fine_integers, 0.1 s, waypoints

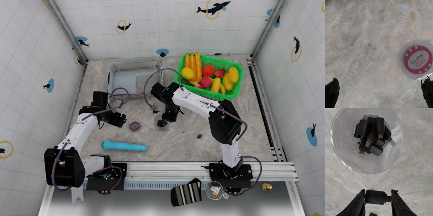R 246 -21 103, 1 1 -100, 95 -30 1, 28. L 255 264 98, 37 -17 -91, -41 -91 0, 92. Camera -176 -29 971, 48 5 -87, 2 -100 -5
24613,-2114,10346,-25291,-18560,-280,2810,25546,26401,9840,29252,-6191,6154,9175

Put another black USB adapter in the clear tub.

25034,2893,6846,-21742,-22764,164,115,25584,26378,9855,29105,-6310,6235,9196
